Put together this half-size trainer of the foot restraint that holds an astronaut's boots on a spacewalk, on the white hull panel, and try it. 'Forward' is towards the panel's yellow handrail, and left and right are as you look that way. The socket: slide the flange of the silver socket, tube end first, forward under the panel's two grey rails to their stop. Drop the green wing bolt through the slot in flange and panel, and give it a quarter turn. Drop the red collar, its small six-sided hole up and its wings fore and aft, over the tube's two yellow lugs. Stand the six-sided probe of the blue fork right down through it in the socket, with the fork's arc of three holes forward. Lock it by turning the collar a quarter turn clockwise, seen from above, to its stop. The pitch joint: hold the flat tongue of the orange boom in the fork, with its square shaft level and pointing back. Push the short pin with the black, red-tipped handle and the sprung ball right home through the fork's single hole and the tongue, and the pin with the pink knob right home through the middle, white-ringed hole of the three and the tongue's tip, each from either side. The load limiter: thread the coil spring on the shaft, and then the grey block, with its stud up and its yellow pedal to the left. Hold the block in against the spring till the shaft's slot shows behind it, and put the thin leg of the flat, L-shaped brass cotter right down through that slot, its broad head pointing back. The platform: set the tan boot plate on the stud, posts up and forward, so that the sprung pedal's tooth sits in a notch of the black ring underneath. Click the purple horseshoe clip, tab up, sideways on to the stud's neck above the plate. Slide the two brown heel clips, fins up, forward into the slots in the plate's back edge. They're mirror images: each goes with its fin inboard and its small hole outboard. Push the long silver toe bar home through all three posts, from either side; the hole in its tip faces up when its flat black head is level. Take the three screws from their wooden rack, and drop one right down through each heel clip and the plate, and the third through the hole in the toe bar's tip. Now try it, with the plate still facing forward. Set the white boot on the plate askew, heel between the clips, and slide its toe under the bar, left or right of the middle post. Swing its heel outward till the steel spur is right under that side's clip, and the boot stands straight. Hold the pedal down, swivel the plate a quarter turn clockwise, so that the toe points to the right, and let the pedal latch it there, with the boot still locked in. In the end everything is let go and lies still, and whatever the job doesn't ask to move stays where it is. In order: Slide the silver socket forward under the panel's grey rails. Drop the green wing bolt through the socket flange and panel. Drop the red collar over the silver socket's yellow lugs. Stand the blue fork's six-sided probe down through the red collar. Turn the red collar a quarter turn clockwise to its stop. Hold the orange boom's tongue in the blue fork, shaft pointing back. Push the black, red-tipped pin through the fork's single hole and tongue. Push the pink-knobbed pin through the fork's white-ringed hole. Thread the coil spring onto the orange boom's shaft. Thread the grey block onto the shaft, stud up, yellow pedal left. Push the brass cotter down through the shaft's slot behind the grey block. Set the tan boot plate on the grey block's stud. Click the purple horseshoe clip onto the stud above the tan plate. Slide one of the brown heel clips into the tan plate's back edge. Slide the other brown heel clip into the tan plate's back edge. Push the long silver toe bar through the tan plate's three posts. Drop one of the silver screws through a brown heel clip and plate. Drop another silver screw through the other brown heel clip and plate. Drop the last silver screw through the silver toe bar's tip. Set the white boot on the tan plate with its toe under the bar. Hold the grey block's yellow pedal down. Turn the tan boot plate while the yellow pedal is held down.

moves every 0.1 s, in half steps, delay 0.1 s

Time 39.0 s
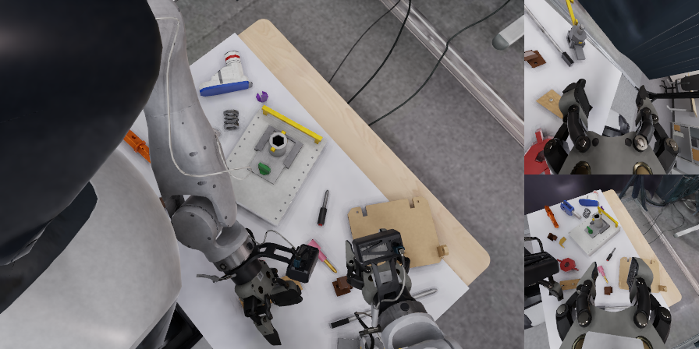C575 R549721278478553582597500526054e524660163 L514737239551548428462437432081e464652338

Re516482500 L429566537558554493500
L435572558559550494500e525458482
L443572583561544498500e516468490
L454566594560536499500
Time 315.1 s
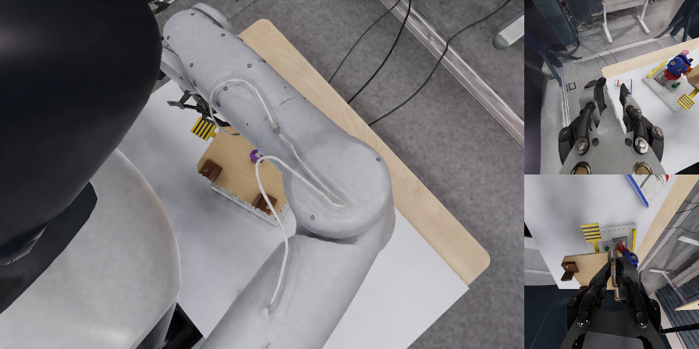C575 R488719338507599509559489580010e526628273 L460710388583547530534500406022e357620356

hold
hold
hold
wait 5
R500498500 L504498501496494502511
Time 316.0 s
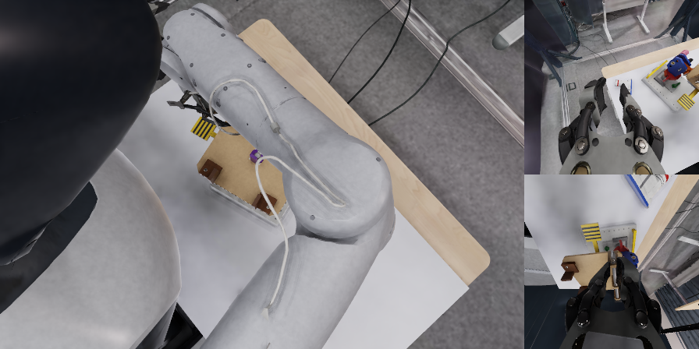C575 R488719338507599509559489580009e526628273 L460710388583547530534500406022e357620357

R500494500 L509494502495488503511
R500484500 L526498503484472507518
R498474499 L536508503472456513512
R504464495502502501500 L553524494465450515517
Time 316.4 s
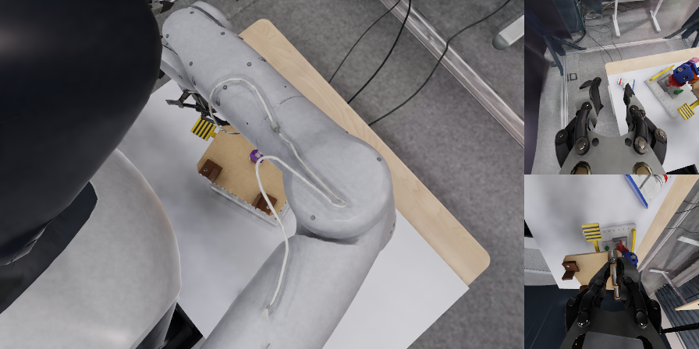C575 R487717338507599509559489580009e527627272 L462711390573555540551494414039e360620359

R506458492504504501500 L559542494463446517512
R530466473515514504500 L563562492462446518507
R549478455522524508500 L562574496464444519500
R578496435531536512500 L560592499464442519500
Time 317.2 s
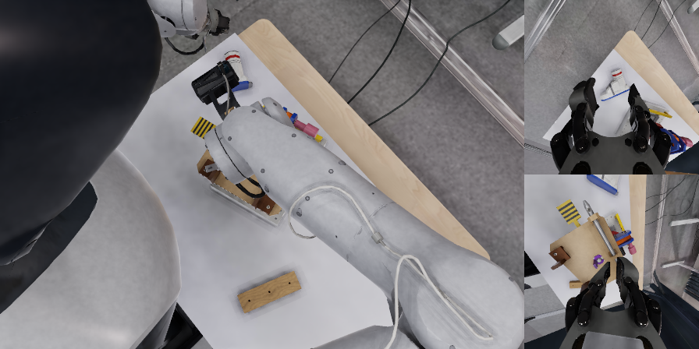C575 R511711320505588547588473540009e553628234 L483745392510593535599490497053e412638374

R595522405540548520500 L534618502475458515500e628560457
R596522403539550519500 L522602502483472512500e606546455
R598524402539550519500 L514580509494484508500
R598522402539550519500e446534328 L501554506496492505500
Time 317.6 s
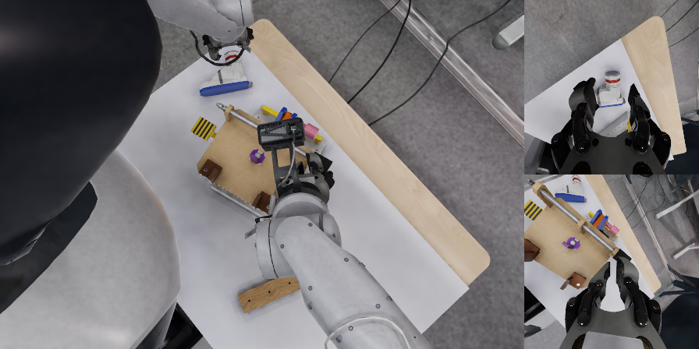C575 R529713305514569571598479501009e554637198 L489765393497597523598498520053e431648367

R599526400536552519500e436522353 L498532499
R593524408535548518500 L497512500
R588524414531544515500 L498506496
R562518439521530509500 L498504496e514490499
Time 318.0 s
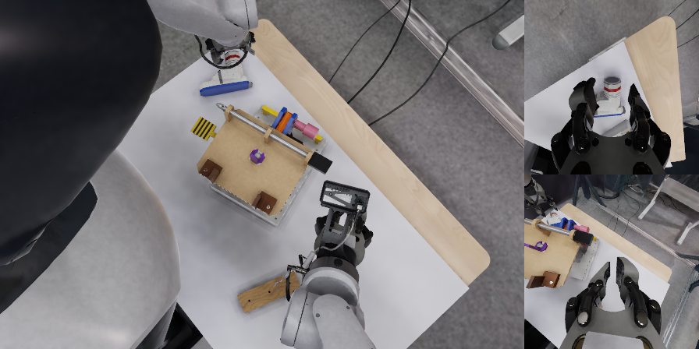C575 R546715290529552580595494469009e546640176 L488769393496598522598499521053e435652364

R537514461510516503500 L498504496e516488500
R515504484506506502500
R508502493
R504498498 L503500497
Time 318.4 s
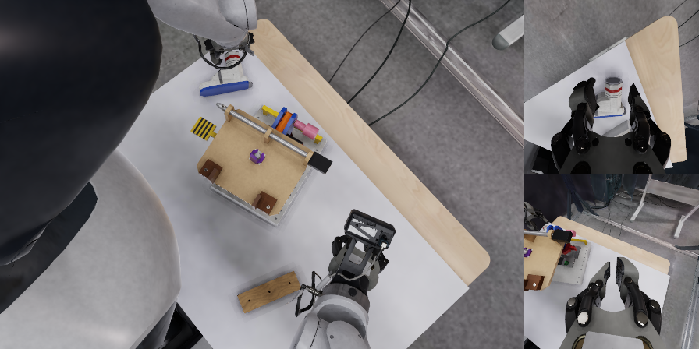C575 R552717284536547581591500459009e543640171 L488769393496598522598499521053e437650364

R503498500 L503500497
hold
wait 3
L500506500
L500512500
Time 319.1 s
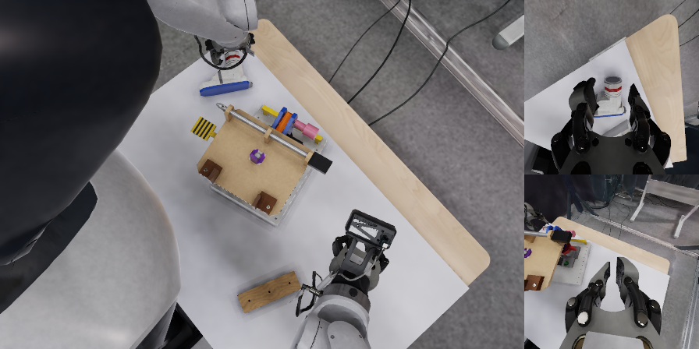C575 R552717284536546581591500459009e543640171 L488769393496598522598499521053e437651364

L496528502
L495540503
L493534505
L495524503
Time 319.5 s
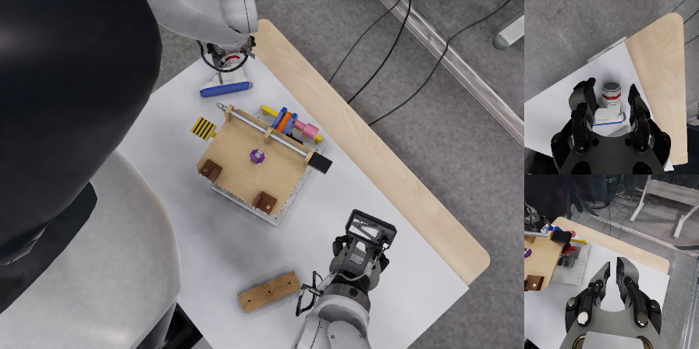C575 R552717284536546581591500459009e543640171 L489774393496598521598499521053e440654361

L496512502503500500460
L496506499503500500460
L497502497500500500460
L497502497497498500464
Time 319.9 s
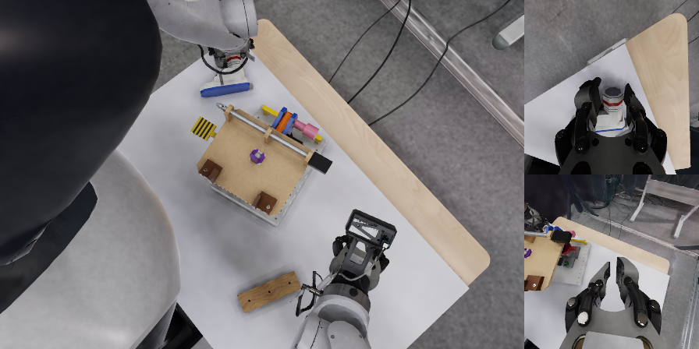C575 R552717284536546581591500459009e543640171 L489776394497597523598499521037e441656359

L497502497499498502464
L496502499500500500464
L498502496
L497502497
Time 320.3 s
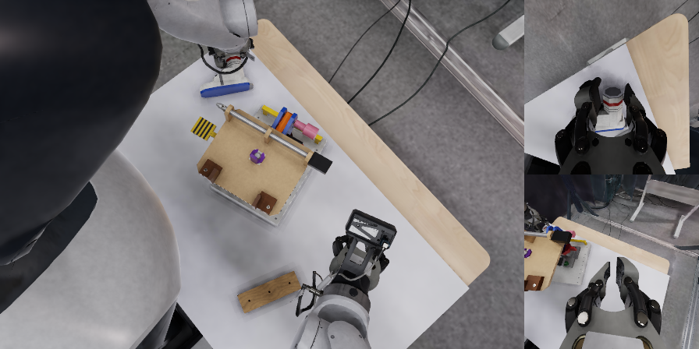C575 R552717284536546581591500459009e543640171 L488776394497597523598498521037e440656359

hold
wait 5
L498496499
L498490499
L500464503
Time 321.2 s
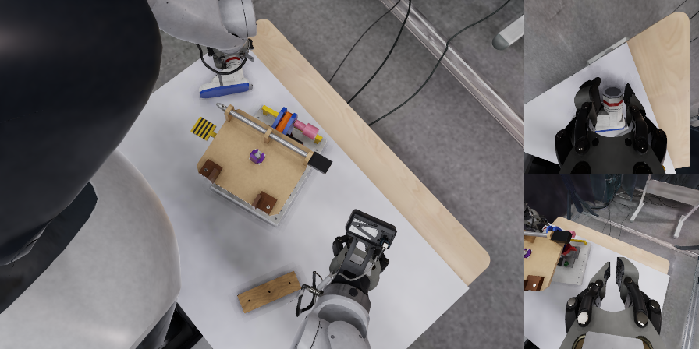C575 R552717284536546581591500459009e543640171 L488776393496598522598499521037e439654361

L507438511503502500490
L515410517504510498490
L517392517506516499490
L517382517511524499490e479398542
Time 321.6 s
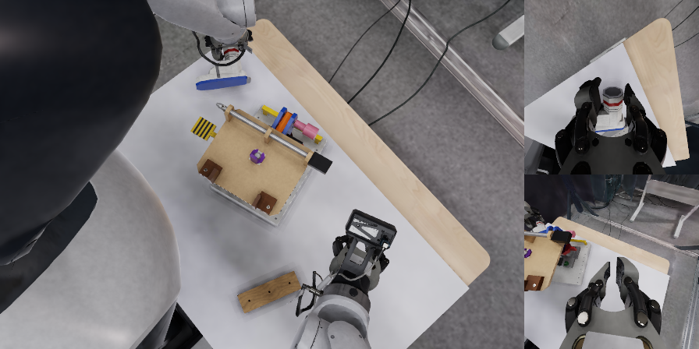C575 R552717284536546581591500459009e543640171 L488761395497597524599500515037e434643368

L518380509514532496490e479392535
L514380501517540495490
L514382499517544495490
L514386486515546491490
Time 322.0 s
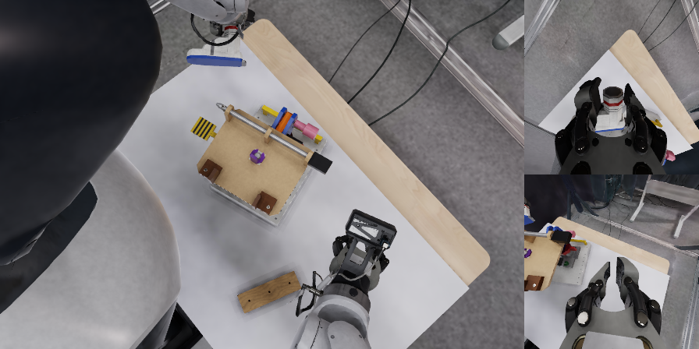C575 R552717284536546581591500459009e543640171 L491740395506594532600497491037e429626374

L514388483514548489490e458400507
L512392476514548486490e454400499
L510390478514550483490
L510396469511550480490
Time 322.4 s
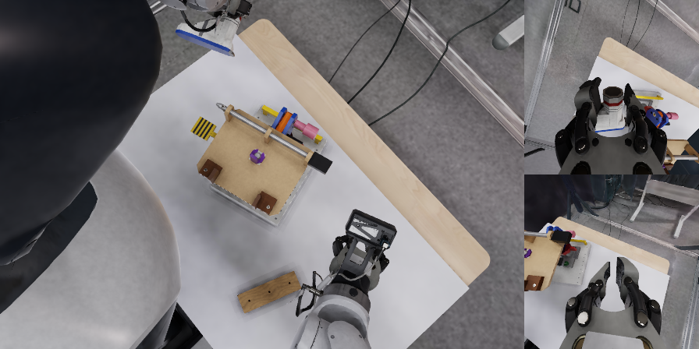C575 R552717284536546581591500459009e543640171 L494716389530589535587490451037e417607375

L508398465509550476490
L508402458507548469490
L505404455506546467490
L504412447503544461490
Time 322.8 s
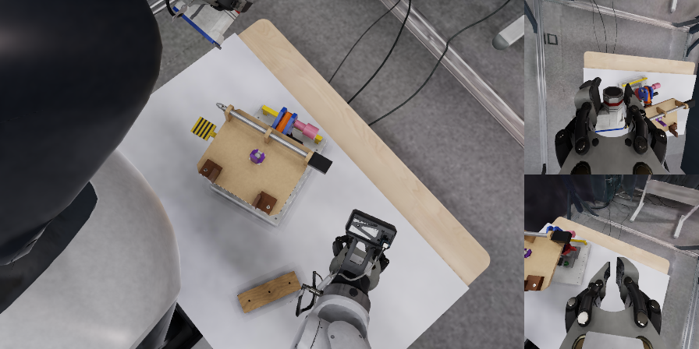C575 R552717284536546581591500459009e543640171 L496699380555580525563479425037e401599373

L507416444502542456490
L503426436501536452490
L503432430499534448490
L502444422501530444490
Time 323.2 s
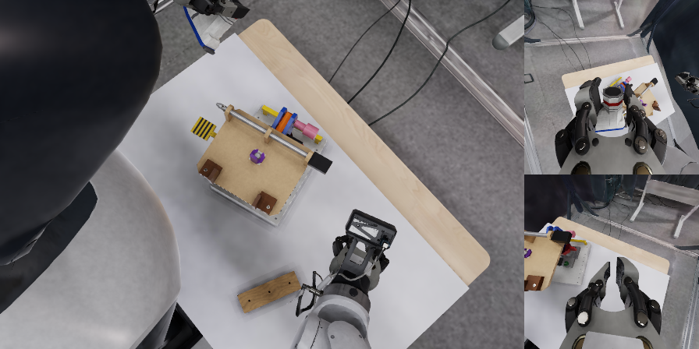C575 R552717284536546581591500459009e543640171 L498682366583556503527466410037e381603369

L499454422504524441490
L496472409505520443490
L493490407507516444490
L490510392512516450490
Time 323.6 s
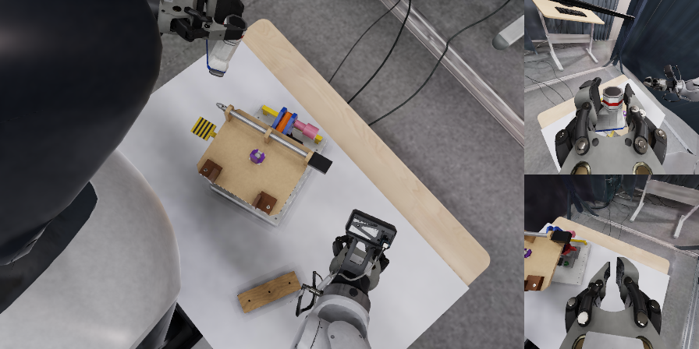C575 R552717284536546581591500459009e543640171 L498671350598514489495466406037e378612370

L490526389517512457490
L489540386519510464490
L489550386521508471490
L489566393520506478490
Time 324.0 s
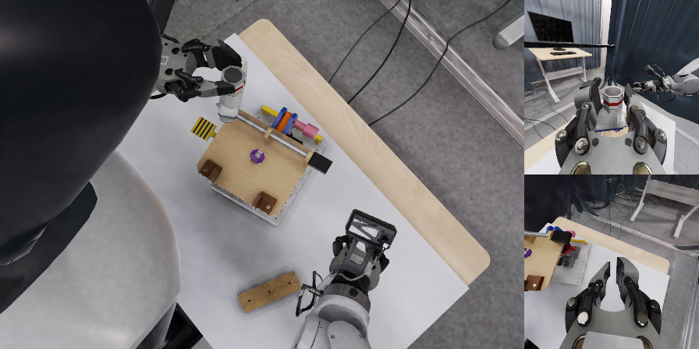C575 R552717284536546581591500459009e543640171 L497675329597484483480486403037e401624377

L487574399518506484490
L488588416515504491490e531614468
L490594430511502493490e509610461
L492584462505498497490
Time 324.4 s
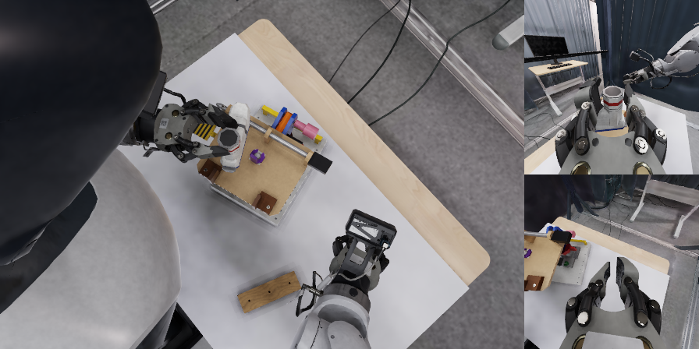C575 R552717284536546581591500459009e543640171 L494693309594476477477503403037e414646372

L495568478
L501542493
L503522497e478522490
L503506500e475512495
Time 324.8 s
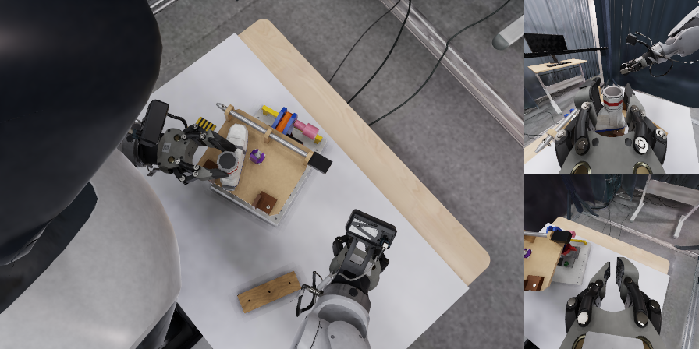C575 R552717284536546581591500459009e543640171 L494703305594476476476503403037e414657367

L501504506
hold
hold
hold
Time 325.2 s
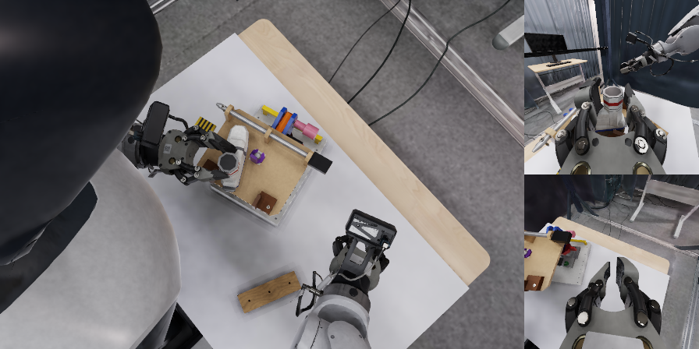C575 R552717284536546581591500459009e543640171 L494704306594476477477503403037e412658367

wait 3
L500504500
L500510500503502500490
L498514499
L497514497e481514492
L497510497e475514493
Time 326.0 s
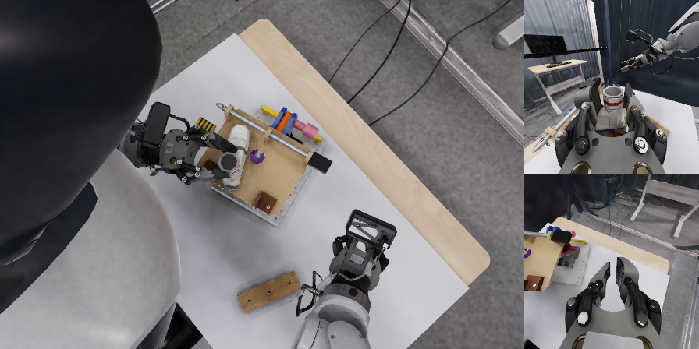C575 R552717284536546581591500459009e543640171 L494705306594476476476504403037e412659366

L499508507
L501508506
L501506508
L503502513
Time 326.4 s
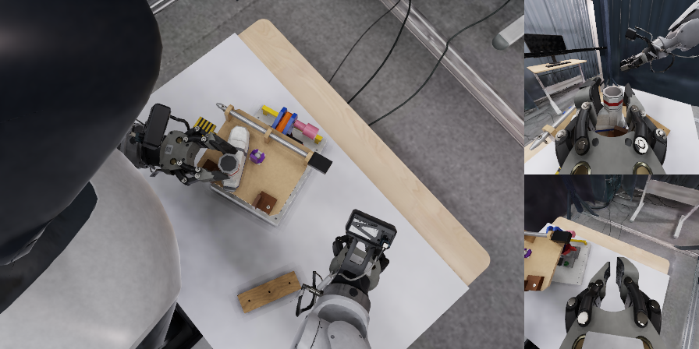C575 R552717284536546581591500459009e543640171 L493707306594476476476504403037e409660365

L504500514e480500499
L506500518e477500500
L503502518
L503500515
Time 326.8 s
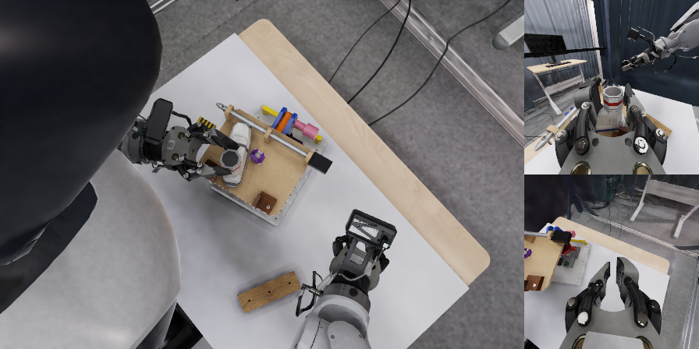C575 R552717284536546581591500459009e543640171 L494707309594476476476504403037e407660365

L503500515
L505500517
L506500518
L506500518e484500500
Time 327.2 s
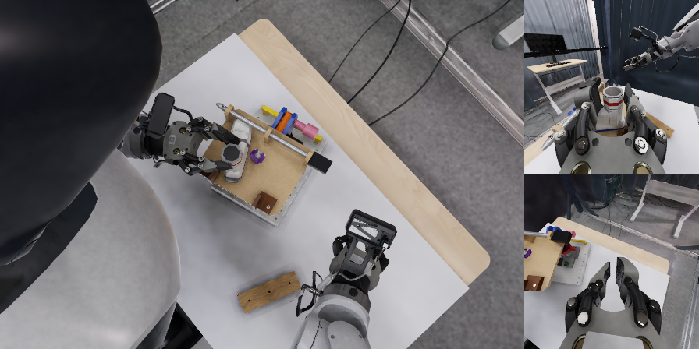C575 R552717284536546581591500459009e543640171 L495707311594476476476504403037e406659366

L505500517e483500499
L501502514
L502502510
L497502507500508500490
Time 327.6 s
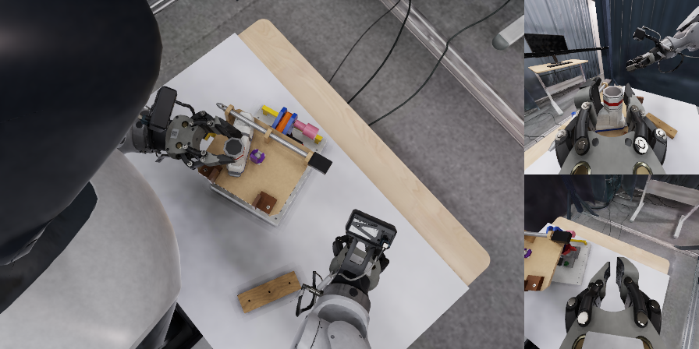C575 R552717284536546581591500459009e543640171 L496706314594476476476504403037e404659366

L489502507500516500490
L490504510502514501490
L492504507502510501490
L493502505503510500490e487494503
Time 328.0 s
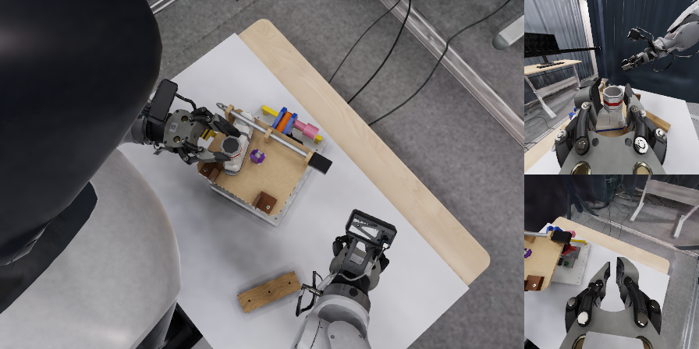C575 R552717284536546581591500459009e543640171 L494707314591476467467503406037e404657367

L493500505503510500490e487494503
L494502508502508501490
L493502505502508501490
L493502505502508501490
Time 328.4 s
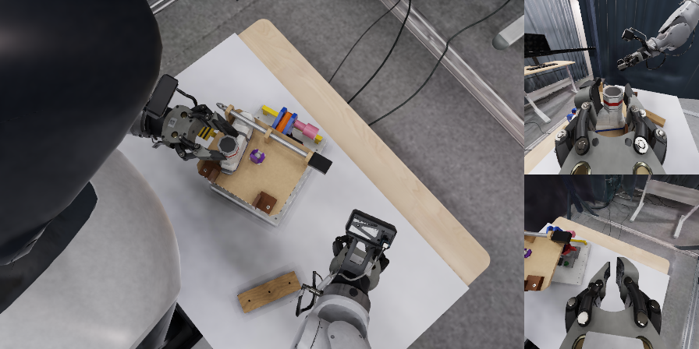C575 R552717284536546581591500459009e543640171 L493707314589476460460504408037e403656368

L491500505502514501490
L488500508502518501490
L487502510503518500490
L489502507503514500490
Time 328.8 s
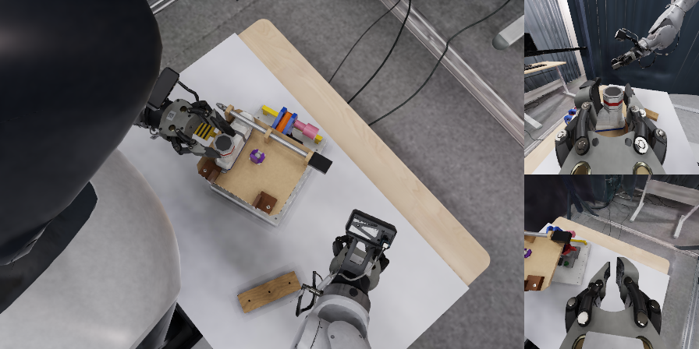C575 R552717284536546581591500459009e543640171 L490707315583477449449504414037e404653369

L493502505502512501490e494498501
L495500503500510500490e493500499
L495502506
L493502505
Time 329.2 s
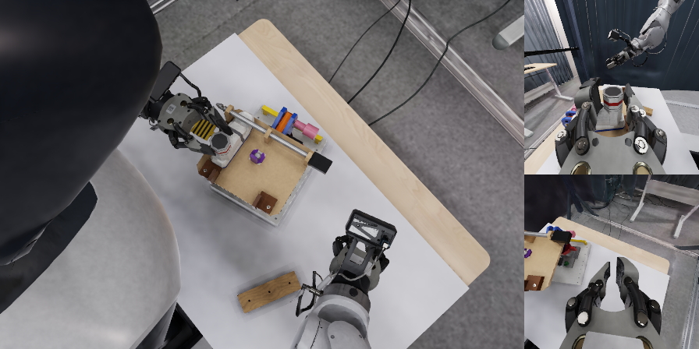C575 R552717284536546581591500459009e543640171 L489707316580477444443504418037e404653370

L495500503
hold
hold
hold
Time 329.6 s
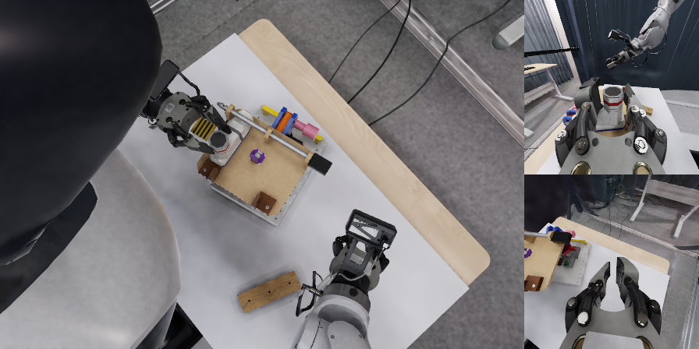C575 R552717284536546581591500459009e543640171 L488707316580477444443504418037e403653370

hold
L500502500500500500518
L500502500500500500518
L500502500500500500515
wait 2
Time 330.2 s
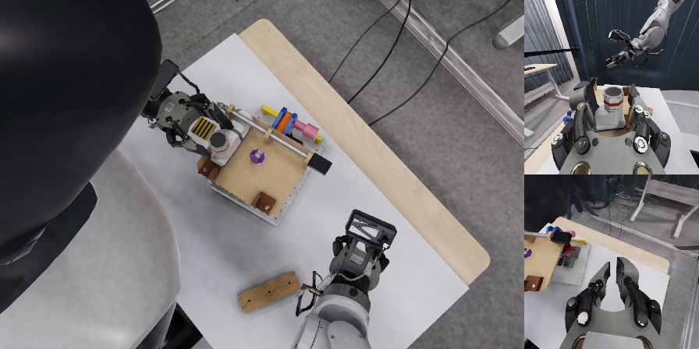C575 R552717284536546581591500459009e543640171 L488707317580477444443505418052e403653370

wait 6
R492504501498494499500 L499498502
R485508503496488499500 L495498503
R461526504491468498495 L487496510
R442536507487452497495 L480492515
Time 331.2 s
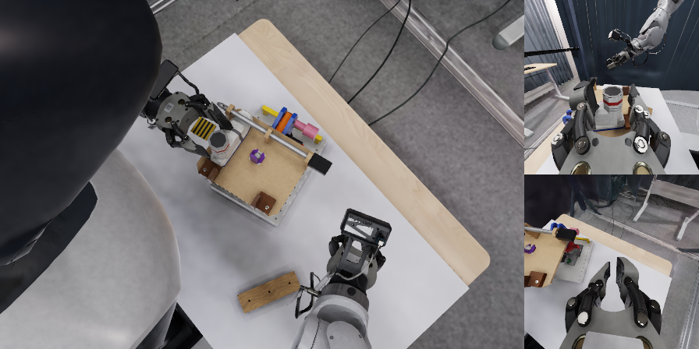C575 R548718285529547583594499467007e543639171 L488707317579477444443504418052e403652370

R432548507483442496500 L472486521502500501500
R423546512484434495500 L467482525503500503500
R422548514484434495500 L469500532513496519500e441454509
R422546517485436496500 L474520535521492535500e430440507
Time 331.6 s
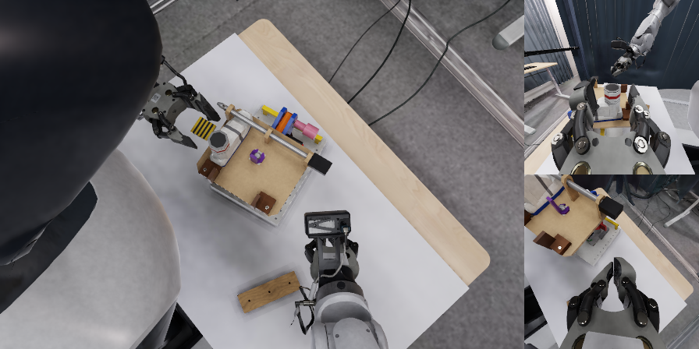C575 R532727287493556582599496512000e545640175 L482706320580482443443504418052e397647371

R435534520488452496500e518528545 L482540542531486548483
R445526520493466497500e511528537 L486560540539486560483
R463512517497482500500 L489562540541486564475
R480508509497494500500 L490560541541486564483
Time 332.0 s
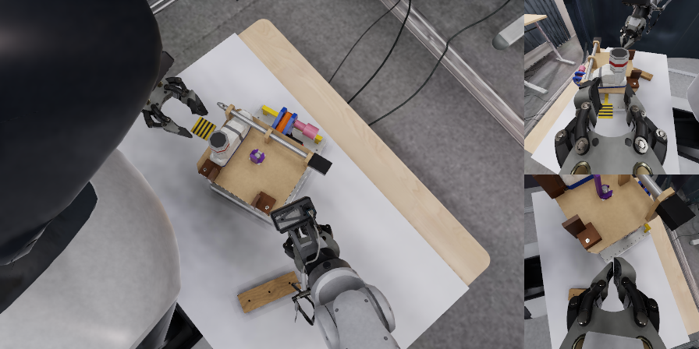C575 R519733290469562572591496542000e548644182 L477719328583529452449503414035e384635372

R493504505 L495554532531488551478
R496502502 L498548524524492537485
L501534511515496520483
L506514502506498505490
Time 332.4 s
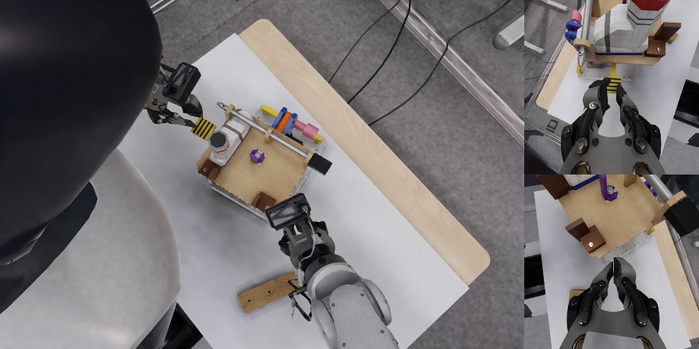C575 R518734291468562571590496543000e549645184 L475732334568566469455505411001e382630372

L503506500
hold
hold
hold
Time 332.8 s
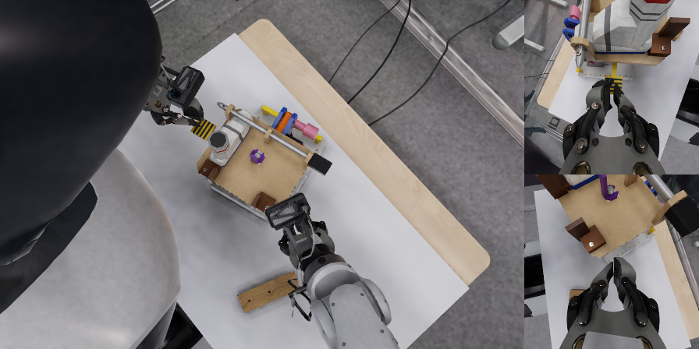C575 R518734291468563571590496544000e549645184 L475733334568567469455505411000e383631372

L502502501
L501504498
L501510498
L501512498
L500514500
L500514500
